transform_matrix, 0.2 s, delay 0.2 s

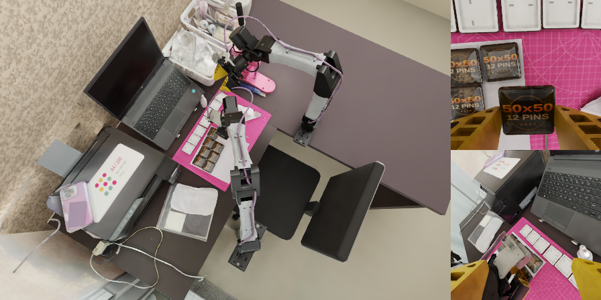R 417 -187 262, 38 81 -44, 70 -56 -44, 78. L 339 -89 70, 27 -8 -96, 0 -100 8, 48. Camera 145 247 1147, 13 -22 -97, -87 -49 0
right matrix: 0.607 0.697 0.382 0.417 0.137 -0.565 0.814 -0.187 0.783 -0.442 -0.438 0.262; gripper: 0.078
left matrix: 0.963 -0.002 0.269 0.339 0.021 -0.996 -0.081 -0.089 0.268 0.084 -0.960 0.070; gripper: 0.048

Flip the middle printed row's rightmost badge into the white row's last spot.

right matrix: 0.719 0.605 0.341 0.410 -0.001 -0.490 0.872 -0.171 0.695 -0.627 -0.352 0.259; gripper: 0.079
left matrix: 0.885 -0.162 0.436 0.335 -0.053 -0.967 -0.250 -0.076 0.462 0.198 -0.865 0.118; gripper: 0.041
